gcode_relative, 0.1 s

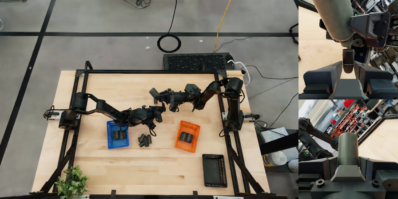R 129 -31 137, 1 100 0, 68 -1 -74, 38. L 77 -64 92, 47 -85 -24, -52 -48 70, 20. Camera -292 8 1031, 41 0 -91, 0 -100 0

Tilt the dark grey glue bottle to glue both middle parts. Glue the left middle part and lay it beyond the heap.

T1 G91 G1 X0.0 Y0.0 Z0.0 A0.0 B0.0 C0.0 S0.0
T2 G91 G1 X0.5 Y0.0 Z0.2 A0.0 B0.1 C0.1 S0.0
